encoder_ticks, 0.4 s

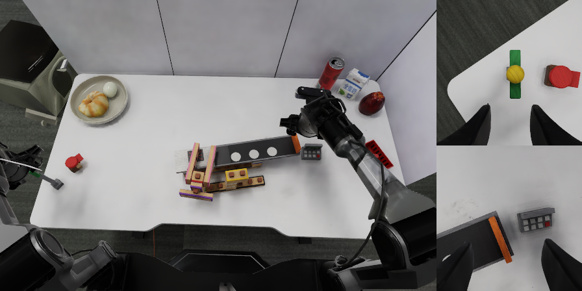R joints 22 96 -77 -17 63 37, 366 -220 191, 33 -14 -93, -16 -98 9, 53. L joints 44 76 -57 3 56 -13, 209 518 191, 18 28 -94, 83 -56 -1, 30. Camera 2 0 859, 42 3 -91, 4 -100 -1
2293,3142,1167,1856,2761,2465,53,2554,2914,1394,2085,2681,1898,30

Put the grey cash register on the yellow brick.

2269,3186,1146,1844,2776,2681,55,2554,2916,1393,2083,2672,1898,30
